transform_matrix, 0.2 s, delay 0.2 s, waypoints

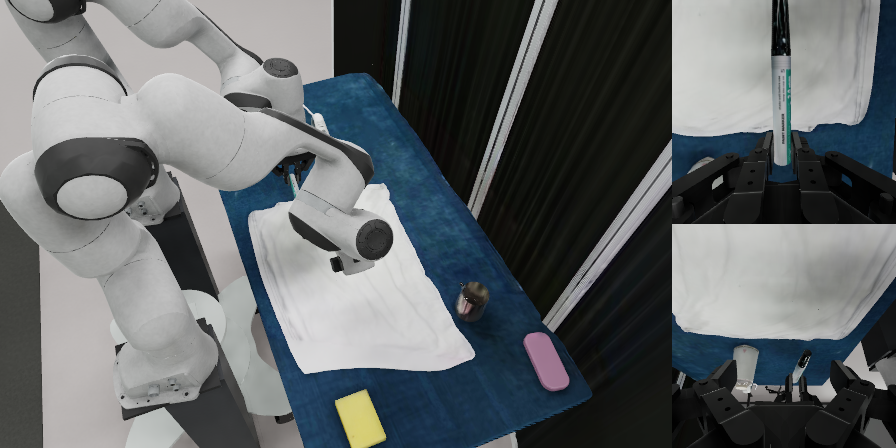R 387 -118 167, 0 71 -71, -100 0 -1, 85. L 360 83 123, 1 0 -100, -100 8 -1, 15. Camera 160 -769 1055, 21 57 -79, 94 -35 0
right matrix: 0.005 -1.000 0.003 0.387 -0.706 -0.001 0.708 -0.118 -0.708 -0.005 -0.706 0.167; gripper: 0.085
left matrix: -0.080 -0.997 0.005 0.360 -0.997 0.080 -0.002 0.083 0.002 -0.005 -1.000 0.123; gripper: 0.015

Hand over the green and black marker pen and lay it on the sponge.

right matrix: -0.003 -1.000 0.006 0.387 -0.705 0.007 0.709 -0.117 -0.709 -0.002 -0.705 0.167
left matrix: -0.032 -0.999 -0.003 0.374 -0.999 0.032 -0.004 0.026 0.004 0.003 -1.000 0.134; gripper: 0.000
